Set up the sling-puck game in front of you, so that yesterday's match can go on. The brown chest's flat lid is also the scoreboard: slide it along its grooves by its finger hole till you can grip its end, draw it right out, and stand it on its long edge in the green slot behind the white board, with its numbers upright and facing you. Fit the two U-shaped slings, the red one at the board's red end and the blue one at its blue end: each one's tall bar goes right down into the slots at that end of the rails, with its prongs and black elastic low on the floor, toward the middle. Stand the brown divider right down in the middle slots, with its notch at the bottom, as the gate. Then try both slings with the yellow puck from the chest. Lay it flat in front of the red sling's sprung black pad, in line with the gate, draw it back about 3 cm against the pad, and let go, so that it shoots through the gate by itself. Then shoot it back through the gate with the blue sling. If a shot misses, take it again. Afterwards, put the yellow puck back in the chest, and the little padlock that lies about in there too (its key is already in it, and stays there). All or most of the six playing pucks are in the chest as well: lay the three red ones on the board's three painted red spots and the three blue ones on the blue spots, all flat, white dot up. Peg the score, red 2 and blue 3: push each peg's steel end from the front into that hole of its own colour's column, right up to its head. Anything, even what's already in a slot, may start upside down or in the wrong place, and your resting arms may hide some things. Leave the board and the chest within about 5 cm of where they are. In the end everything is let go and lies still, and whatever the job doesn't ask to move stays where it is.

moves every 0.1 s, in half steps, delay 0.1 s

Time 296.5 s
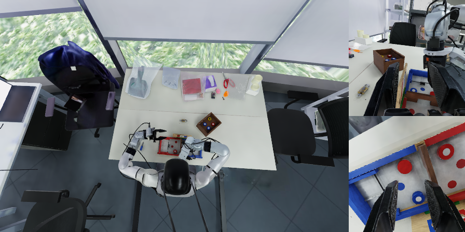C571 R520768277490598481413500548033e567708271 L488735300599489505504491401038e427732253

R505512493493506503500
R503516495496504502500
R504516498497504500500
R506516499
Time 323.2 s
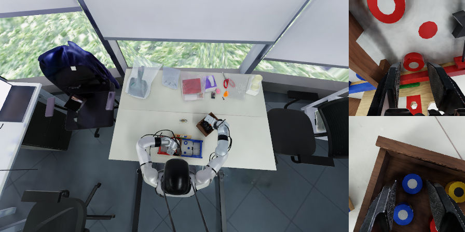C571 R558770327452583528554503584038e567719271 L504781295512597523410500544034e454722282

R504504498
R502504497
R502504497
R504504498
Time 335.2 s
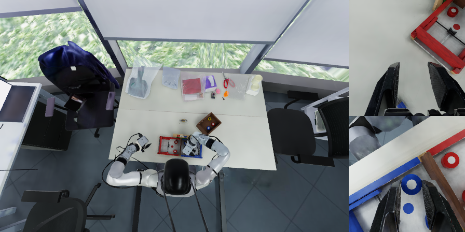C571 R520774274467582454419501558025e568715270 L456763292556571542561499421037e427696240

R503524502
R506522502
R504520501
R504520501
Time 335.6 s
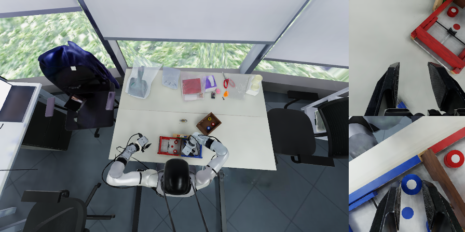C571 R520777274467582454419501559025e567717270 L456763292556571542561499421037e427696240

R504520501
R506516502
R504510501
R504506501
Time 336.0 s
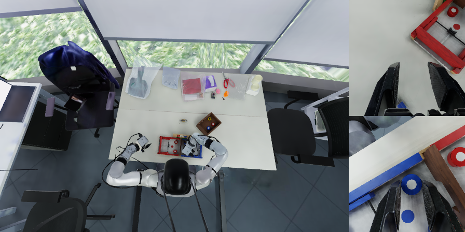C571 R520779274467583454419501559025e567718271 L456763292556571542561499421037e427696240

R506504499
R506504499
R504504501
R504504501
R506504499500500500514
R504502498500500500508
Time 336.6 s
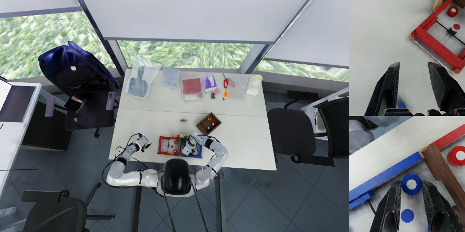C571 R520780274467582454419501559026e567718271 L456763292556571542561499421037e427696240

R504502498500500500506
R504502501
R504502501
R504502501
R504502501
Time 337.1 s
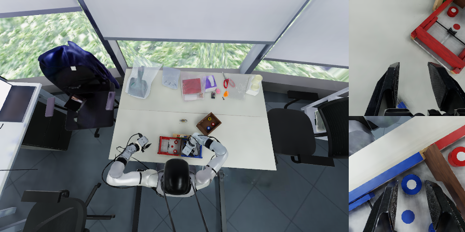C571 R520780274467582454419500559033e567718270 L456763292556571542561499421037e427696240

R504502501
R504502501
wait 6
R500484500
R500466500
R494454498503502492500
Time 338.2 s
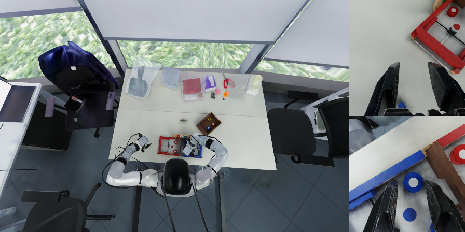C571 R521778274468583454419501559033e568717270 L456763292556571542561499421037e427696240

R485452497505506486500
R488464496507510476500
R495476497510516468500
R512480504515520464500
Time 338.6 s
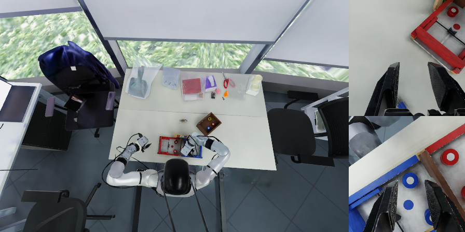C571 R520771275477589461422507563033e568710270 L456763292556571542561499421037e427696240

R527478507517522465500
R549474517521524471500
R562470526522526476500
R548480519516518484500
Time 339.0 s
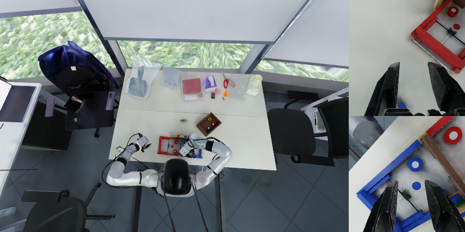C571 R527766278488596475434512574033e569703268 L456763292556571542561499421037e427696240

R549482524514514488500
R556480532516514487500
R568474543521518488500
R566478549521518488500
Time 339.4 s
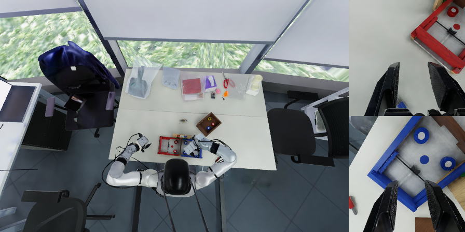C571 R537762282493599484443509582033e573700262 L456763292556571542561499421037e427696240

R566480552518518488500
R566480556516518487500
R546484542511512491500
R544486545512512489500
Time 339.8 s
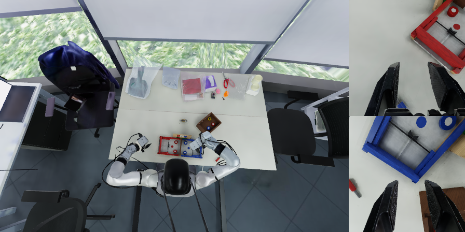C571 R547760290498600493452505588033e575699258 L456763292556571542561499421037e427696240

R548486553513514485500
R561484567515516482500
R543488550512512486500
R541488553513512485500
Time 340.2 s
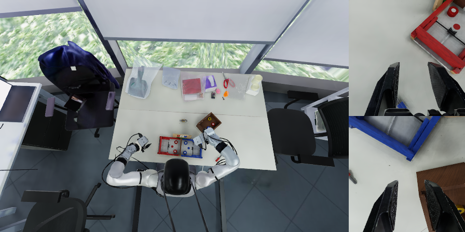C571 R555758298506600499459503591033e574699260 L456763292556571542561499421037e427696240

R543488560514512480500
R550486572514516476500
R552486576514516473500
R548488578513516470500
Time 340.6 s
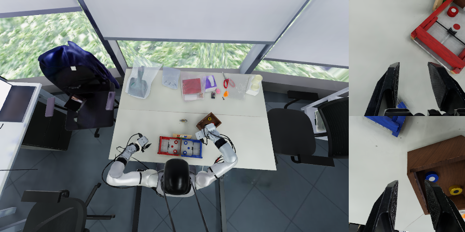C571 R561757308518598505466502594033e571700264 L456763292556571542561499421037e427696240

R544490570512514472500
R538494561511512474500
R534494553511510478500
R527494548509508480500
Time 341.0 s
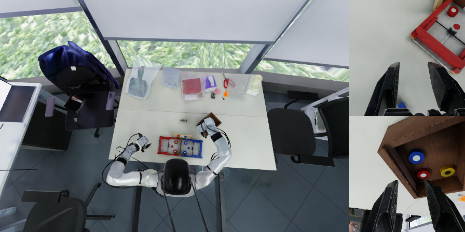C571 R566757319532594508470502595033e565702271 L456763292556571542561499421037e427696240

R526492540508508481500
R521490529508506486500
R518496520504504491500
R517502514505504493500e483498510
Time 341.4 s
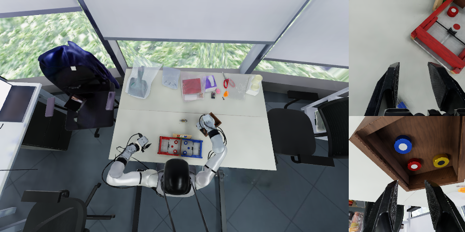C571 R569758324540591509473502596033e560704275 L456763292556571542561499421037e427696240

R514506515505502493500e483500510
R514506512503504495500
R511506515503504495500
R512506514503504495500
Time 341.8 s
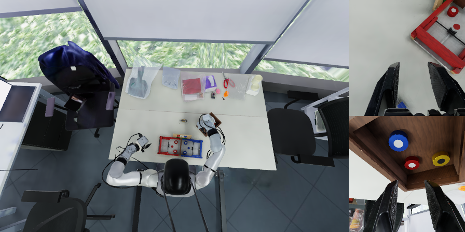C571 R570760325542590510473502596033e558705276 L456763292556571542561499421037e427696240

R512500511503504495500
R509494509505502496500
R505492506
R507494505
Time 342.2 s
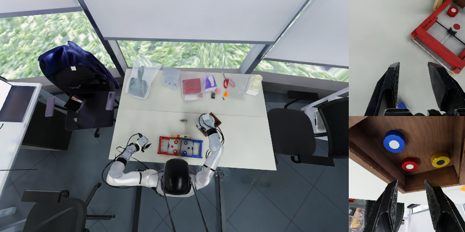C571 R571761326543590510474502596033e557706277 L456763292556571542561499421037e427696240

R508492503
R508492503
R507492505
R505492506
